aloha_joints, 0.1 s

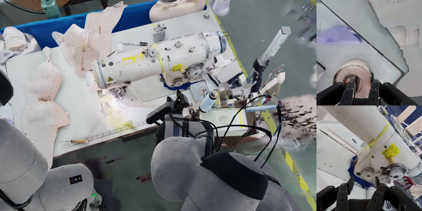R joints -58 -31 115 -154 -117 142 135, 411 -58 118, 93 -3 -37, 25 -69 68, 54. L joints 20 18 35 -152 -35 163 117, 186 665 22, 0 0 -100, -50 -87 1, 28. Camera -45 12 1139, 37 -1 -93, 3 -100 2
[0.341, 0.308, 0.616, -2.654, -0.619, 2.849, 2.047, 0.31, -1.021, -0.532, 2.007, -2.685, -2.034, 2.470, 2.348, 0.60]

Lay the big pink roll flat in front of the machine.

[0.243, 0.234, 0.732, -2.686, -0.486, 2.820, 1.941, 0.00, -0.874, -0.386, 1.788, -2.719, -1.986, 2.491, 2.172, 0.60]
